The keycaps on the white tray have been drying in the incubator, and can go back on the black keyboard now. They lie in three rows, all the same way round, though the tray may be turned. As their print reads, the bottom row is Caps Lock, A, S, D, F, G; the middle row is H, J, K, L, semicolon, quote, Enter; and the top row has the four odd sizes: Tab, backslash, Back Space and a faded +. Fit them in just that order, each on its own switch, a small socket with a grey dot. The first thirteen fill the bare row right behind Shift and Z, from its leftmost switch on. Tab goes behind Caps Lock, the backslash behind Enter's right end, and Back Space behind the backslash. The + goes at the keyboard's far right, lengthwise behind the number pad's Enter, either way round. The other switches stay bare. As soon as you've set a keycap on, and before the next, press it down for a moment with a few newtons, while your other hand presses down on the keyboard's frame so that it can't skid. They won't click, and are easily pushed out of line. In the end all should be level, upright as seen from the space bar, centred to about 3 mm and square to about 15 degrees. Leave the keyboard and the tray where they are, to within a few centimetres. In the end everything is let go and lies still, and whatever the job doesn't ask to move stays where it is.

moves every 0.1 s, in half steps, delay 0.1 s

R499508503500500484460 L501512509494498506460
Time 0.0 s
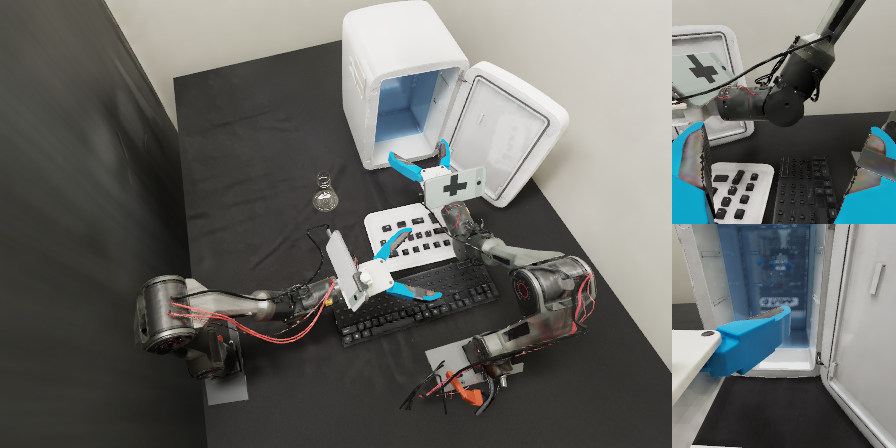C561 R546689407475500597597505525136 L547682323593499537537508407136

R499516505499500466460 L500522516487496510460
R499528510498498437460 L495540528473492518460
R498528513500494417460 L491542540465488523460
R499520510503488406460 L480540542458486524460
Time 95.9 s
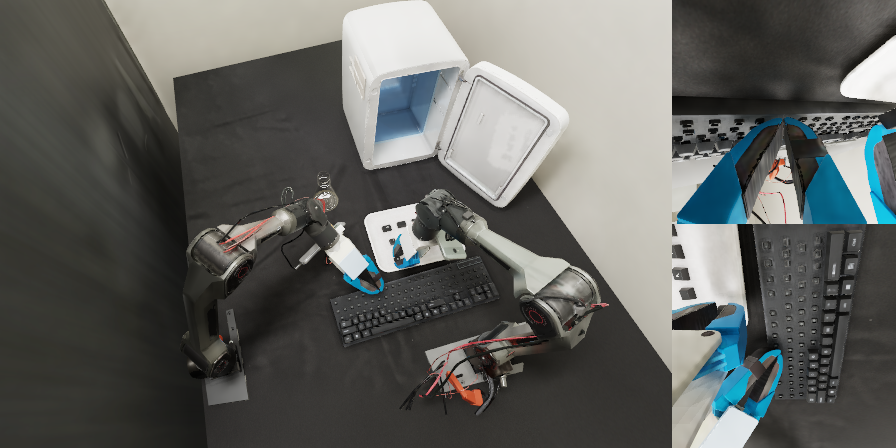C561 R540732336497600503525504403014 L524738323557573463571478567000

R504496356501492506500 L492542498501500509500
R469498379500494504500 L492544498501500509500
R447500406497496502500 L492544498499500510500
R450506441 L492544498499500510500
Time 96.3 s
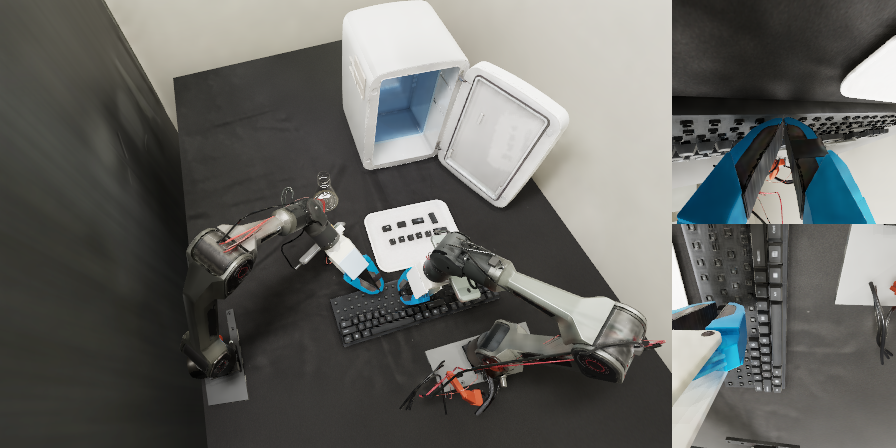C561 R537732315494600503530504405014 L524738323557573463571478567000

R462512467498502497500 L494544497501500509500
R477508488 L492544498501500509500
R484500500 L492544498501500509500
R489494509 L492544498499500510500
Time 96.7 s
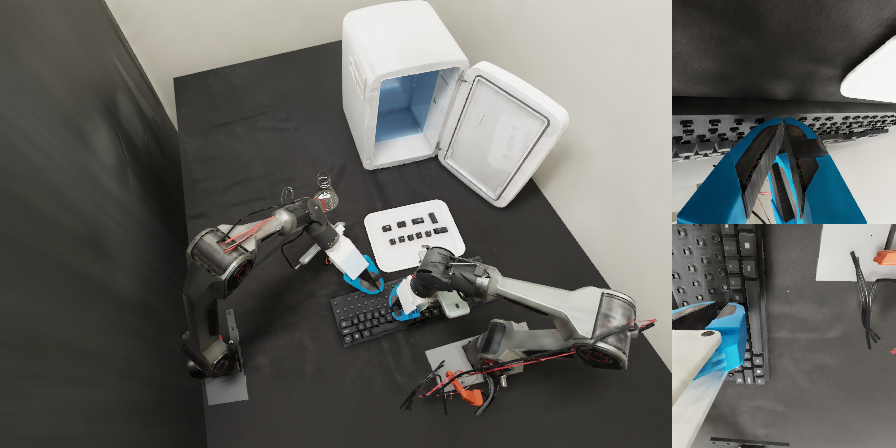C561 R534734309497600500529501404014 L524738323557573463571478567000

R490492510 L492544498499500510500
R492492509 L492544498501500509500
R492492509 L492544498501500509500
R493494508 L492544498501500509500
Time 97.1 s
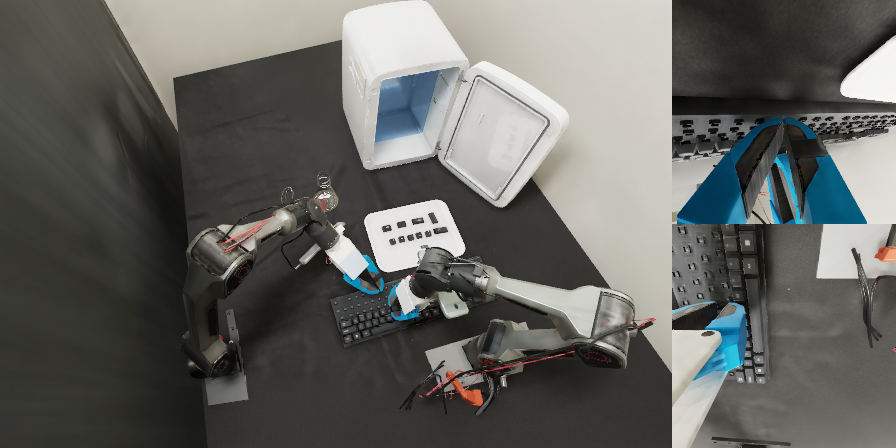C561 R533734310496600501529502404014 L524738323557573463571478567000

R496496505 L492544498499500510500
L492544498499500510500
L494544497501500509500
L492544498501500509500
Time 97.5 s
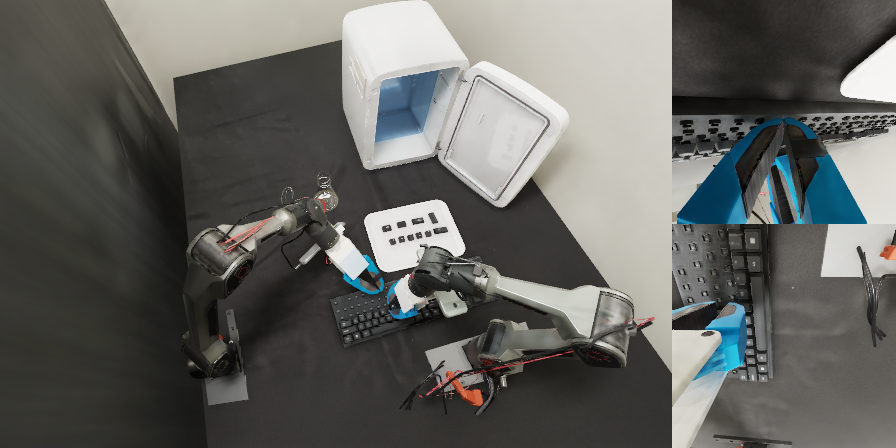C561 R533733310496600502529503404014 L524738323557573463571478567000

L492544498501500509500
R497506499 L492544498499500510500
R494510497499500498500 L492544498499500510500
R491514496 L492544498501500509500
R494510497 L492544498501500509500
R495510499499500498500 L492544498501500509500
R496512498498500497500 L492544498499500510500
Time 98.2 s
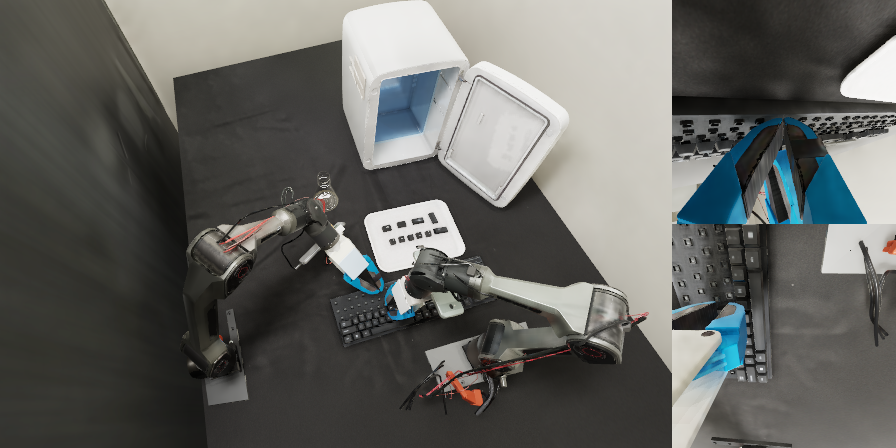C561 R531735310497600501529502404013 L524738323557573463571478567000

R498510497 L492544498499500510500
R497504499 L492542498501500509500
L492542498501500509500
L492544498501500509500
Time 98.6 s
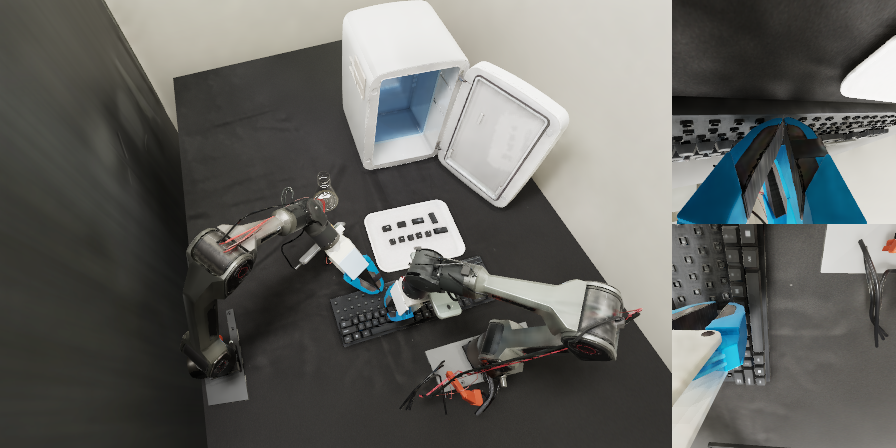C561 R531736309499600500529501404013 L524738323557573463571478567000

L492544498499500510500
L492544498499500510500
L492542498501500509500
L492542498501500509500
R500500500500500500514 L492544498501500509500
R500500500500500500506 L492542498501500509500
L492544498499500510500
L492544498499500510500
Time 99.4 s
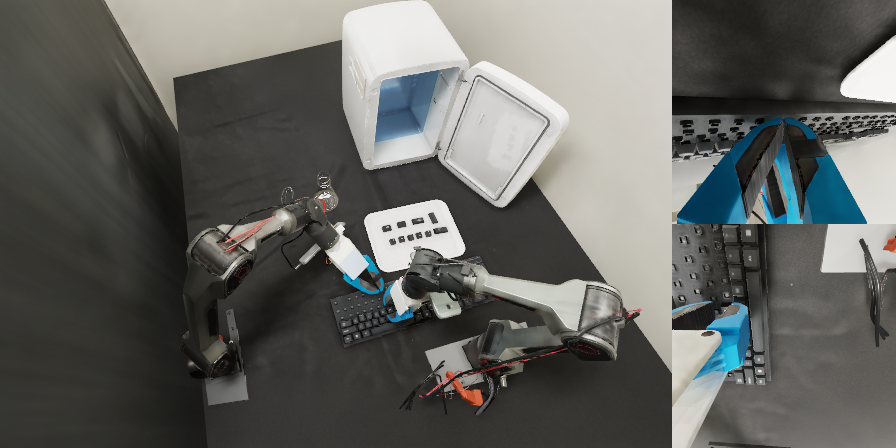C561 R531736309499600500529501404020 L524738323557573463571478567000

L492542498501500509500
L492542498501500509500
L492544498501500509500
R500496500498500497500 L492544498501500509500
R500492500496500493500 L492544498499500510500
R502492499496500493500 L492544498499500510500
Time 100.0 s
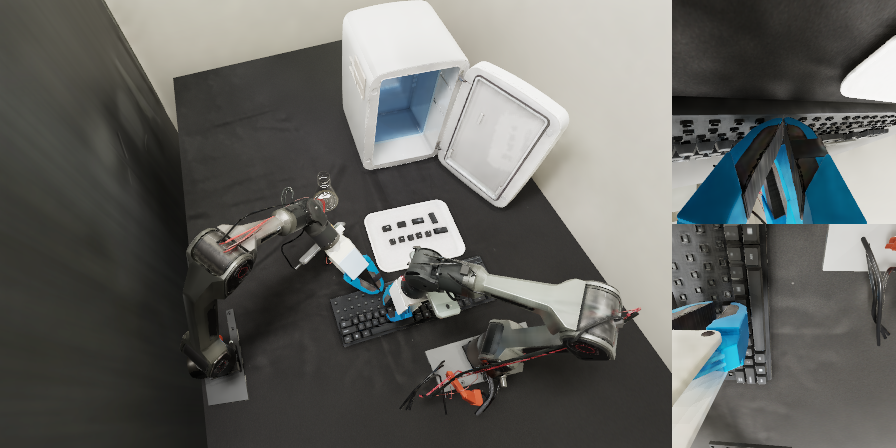C561 R529736310498600501529501404020 L524738323557573463571478567000

R509498495497498495500 L492544498501500509500
R510502494 L492542498501500509500
R510502494 L492544498501500509500
R510502494 L492544498499500510500
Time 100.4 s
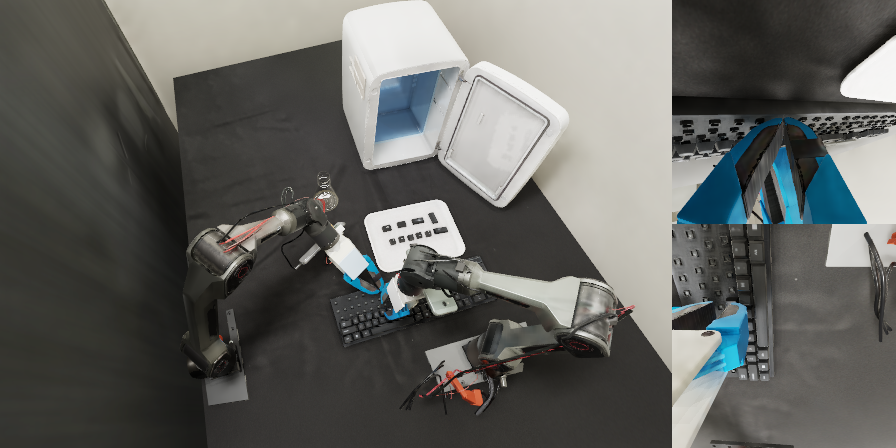C561 R529735310500600500529500404020 L524738323557573463571478567000

R510502494 L492544498499500510500
R509502495 L492544498501500509500
R507502496 L492542498501500509500
R505502497 L492544498501500509500
R503502498 L492544498499500510500
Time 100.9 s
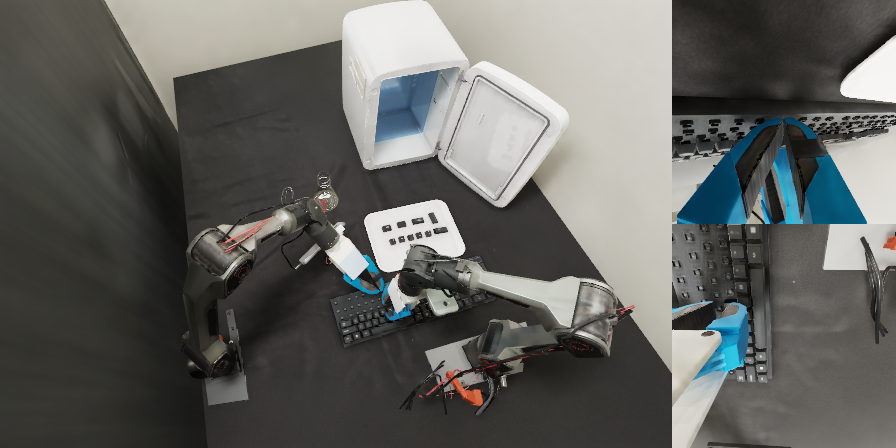C561 R530735310500600500530499405020 L524738323557573463571478567000

L492544498499500510500
R505502501505502501487 L492542498501500509500
R507502505514502504487 L492542498501500509500
R504508507514502504495 L492544498501500509500
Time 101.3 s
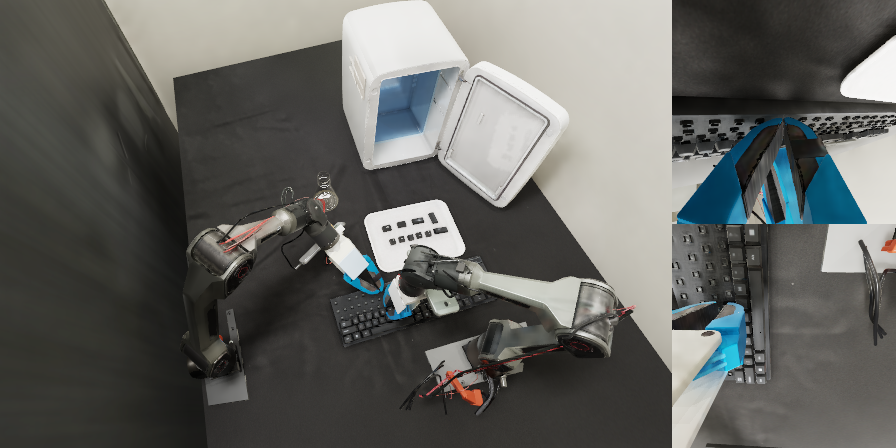C561 R532736309502600501531500405005 L524738323557573463571478567000

R496510509510502506500 L492544498499500510500
R492508509506502506500 L492544498499500510500
R491508508505502504500 L492544498501500509500
R492510507 L492544498501500509500
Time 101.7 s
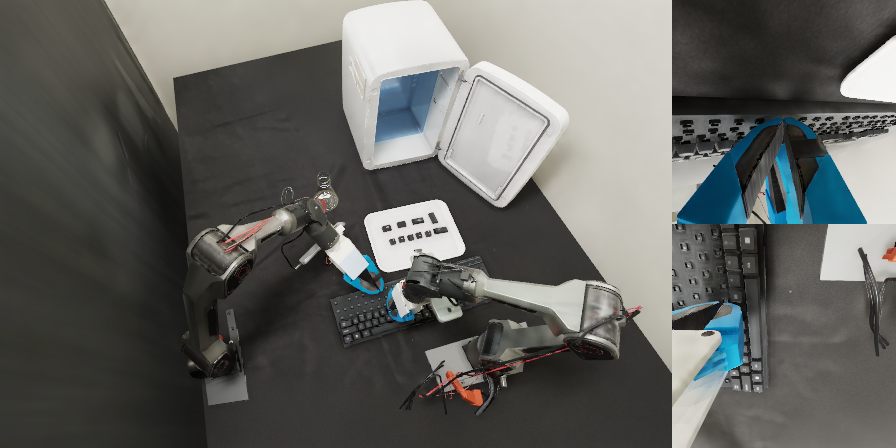C561 R533737310501600504530503405003 L524738323557573463571478567000

R492508507 L492544498501500509500
R492506507 L492544498499500510500
R492506507 L492544498499500510500
R491506505 L492544498501500509500
R492506507 L492544498501500509500
R492506507 L492544498501500509500
R492506507 L492544498499500510500
R492506507 L492544498499500510500
R495490503496500505525 L492544498501500509500
